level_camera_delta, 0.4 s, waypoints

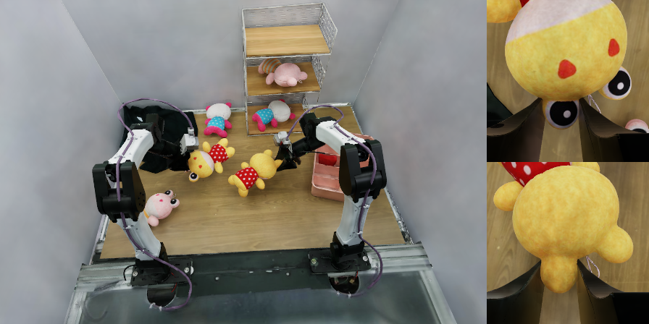R 110 813 538, -84 52 -16, -23 -6 97, 31. L -239 816 547, 64 76 14, 22 0 -98, 31. Camera 935, -2 83 56, 100 3 0

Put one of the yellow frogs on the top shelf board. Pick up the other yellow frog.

R528413528513528507469 L508498499500498500469
